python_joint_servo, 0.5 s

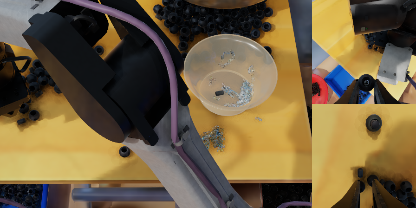R joints 54 127 99 -61 0 -63, 254 156 48, 2 2 -100, 89 45 3, 13. L joints 52 89 68 -84 50 108, 236 286 198, 51 -59 -62, -75 -66 1, 16. Camera -150 -74 755, 50 0 -87, 0 -100 0
right.servo_j([0.939, 2.212, 1.729, -1.058, 0.008, -1.097])
right.gripper.move(0.013)
left.servo_j([0.915, 1.550, 1.194, -1.473, 0.874, 1.886])
left.gripper.move(0.016)

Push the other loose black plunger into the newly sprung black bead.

right.servo_j([0.945, 2.236, 1.714, -1.057, 0.005, -1.093])
right.gripper.move(0.014)
left.gripper.move(0.000)
